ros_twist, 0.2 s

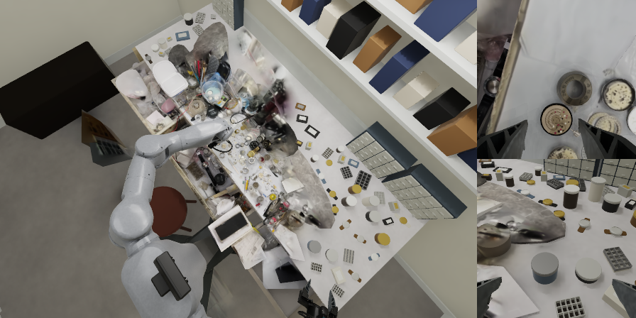R 371 -393 204, 78 32 -54, 40 -92 4, 82. L 442 414 35, -5 21 -98, 97 25 0, 38. Camera 262 -3 1187, 17 22 -96, 79 -61 0

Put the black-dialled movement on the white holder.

right_twist: {linear: {x: 0.000, y: 0.000, z: 0.000}, angular: {x: 0.00, y: 0.00, z: 0.00}}
right_gripper: {position: 0.082}
left_twist: {linear: {x: -0.001, y: 0.002, z: -0.002}, angular: {x: -0.01, y: -0.01, z: 0.01}}
left_gripper: {position: 0.038}
